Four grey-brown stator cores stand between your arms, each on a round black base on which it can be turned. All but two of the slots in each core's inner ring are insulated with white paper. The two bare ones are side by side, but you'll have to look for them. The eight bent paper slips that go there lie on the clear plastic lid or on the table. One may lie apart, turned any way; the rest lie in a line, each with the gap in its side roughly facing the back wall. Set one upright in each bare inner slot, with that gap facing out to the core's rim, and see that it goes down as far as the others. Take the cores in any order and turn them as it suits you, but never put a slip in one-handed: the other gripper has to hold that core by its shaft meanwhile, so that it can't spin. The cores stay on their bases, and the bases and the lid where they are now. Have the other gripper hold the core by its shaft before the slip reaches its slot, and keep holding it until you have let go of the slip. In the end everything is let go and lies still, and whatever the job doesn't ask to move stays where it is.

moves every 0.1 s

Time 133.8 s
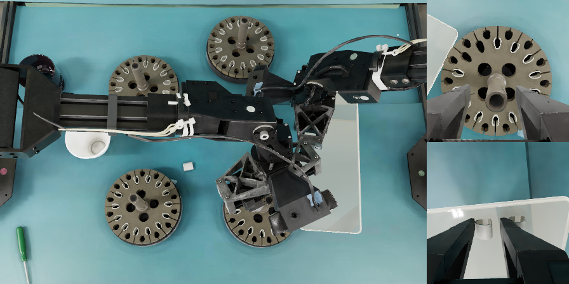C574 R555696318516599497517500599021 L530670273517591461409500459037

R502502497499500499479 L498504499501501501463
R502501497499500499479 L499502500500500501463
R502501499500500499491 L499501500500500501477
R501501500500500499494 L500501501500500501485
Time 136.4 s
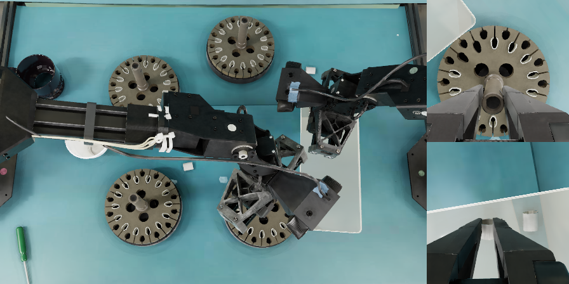C574 R553691314477597506522499598008 L531671273531591473435499424015

R482481486505499525493 L500500503501479499490
R482480484505498525493 L500500503501479499490
R481480482504498525493 L500500502501479499490
R479480481504497525493 L500500503501479499490
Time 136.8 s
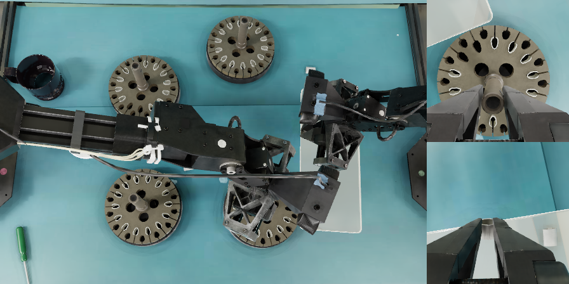C574 R548686308451587511521500598008 L531671273537591482459499409015

R478480479503497524493 L500501503501479499490
R478480478503496524493 L500501502501479499490
R477480476502496524493 L499500502501479499490
R476480474502495525493 L499501503501480500490
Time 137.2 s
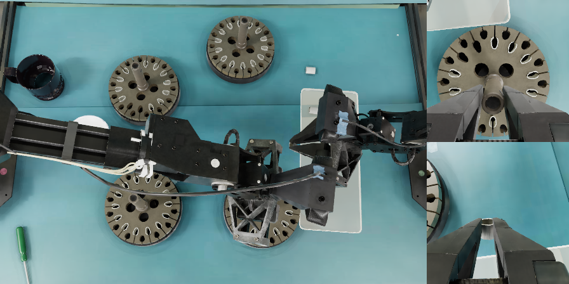C574 R541680301429569511516502599008 L531671274541591493485499401015

R475482472502495525493 L499500503502480500490
R476485473502496523493 L500499503502481499490
R483490482501498516493 L500499502502488500490
R486494485502498515493 L500500503502489500490
